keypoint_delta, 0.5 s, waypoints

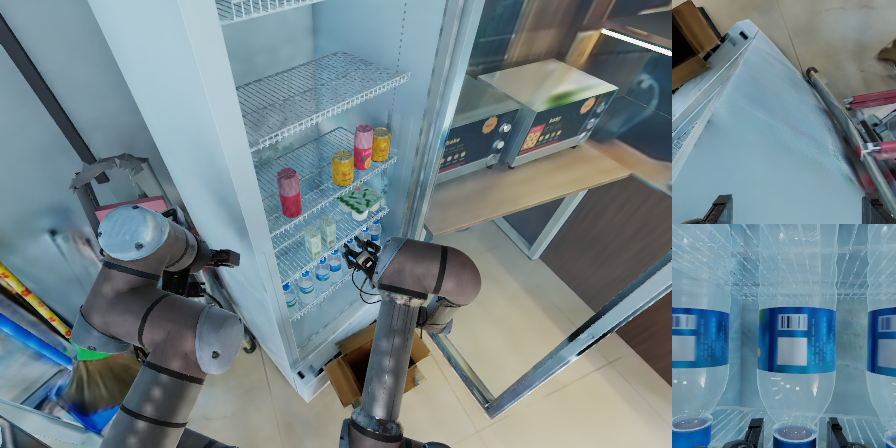R 47 909 763, -55 0 84, -84 0 -55, 46. L -284 594 439, -2 88 48, -100 -2 0, 87. Camera 1666, 0 73 68, 100 1 0

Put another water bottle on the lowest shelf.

R567498398496501497504501502
